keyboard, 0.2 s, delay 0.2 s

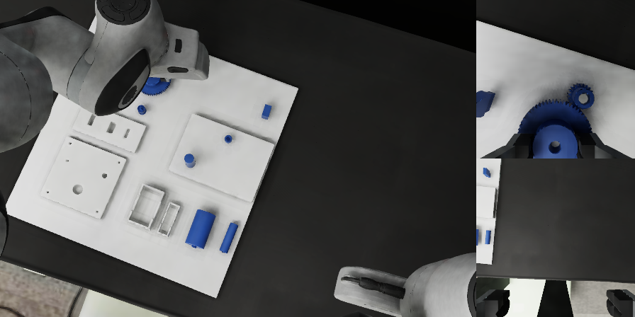R 206 803 -1, -1 100 -2, 96 1 -27, 78. L -148 1074 386, 0 100 1, 100 0 -7, 33. Camera 1109, 0 98 22, 100 0 0

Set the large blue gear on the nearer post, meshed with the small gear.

L> a1 f1 z19
